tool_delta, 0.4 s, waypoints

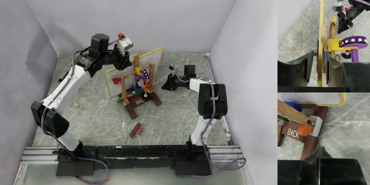R 169 898 581, -78 50 38, 60 42 68, 0. L -40 635 560, 77 41 49, 51 6 -86, 27. Camera 963, 1 86 51, 100 -1 0

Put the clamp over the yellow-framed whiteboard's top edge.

R500500500500500500530 L531509464500501501501
